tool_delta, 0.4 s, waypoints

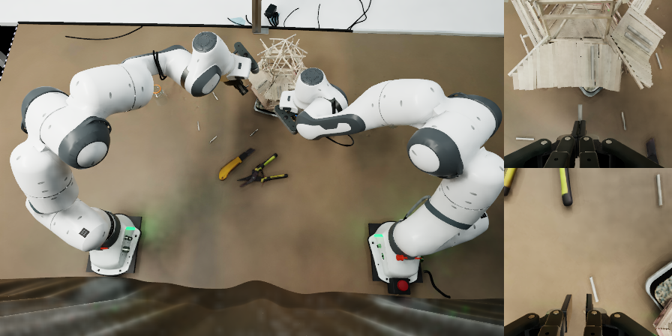R 179 1191 572, 2 100 0, -56 1 83, 20. L -50 1072 679, 25 96 15, 55 -1 -83, 3. Camera 1273, -1 95 32, 100 1 0

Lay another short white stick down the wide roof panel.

R487518540498493473499 L527505498501500498497
